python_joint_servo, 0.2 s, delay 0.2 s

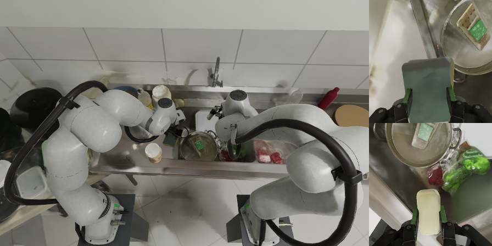R joints 21 -13 2 -158 1 145 -33, 356 -240 128, 0 -1 -100, 83 -55 0, 35. L joints -41 21 3 -134 -2 157 -18, 409 64 20, 2 -1 -100, -29 -96 1, 56. Camera -183 -40 1129, 53 2 -85, 1 -100 -2
right.servo_j([0.365, -0.231, 0.027, -2.758, 0.011, 2.526, -0.568])
right.gripper.move(0.035)
left.servo_j([-0.720, 0.375, 0.049, -2.347, -0.029, 2.749, -0.311])
left.gripper.move(0.056)

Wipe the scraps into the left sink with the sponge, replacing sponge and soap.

right.gripper.move(0.000)
left.servo_j([-0.752, 0.435, 0.044, -2.299, -0.044, 2.730, -0.430])
left.gripper.move(0.016)
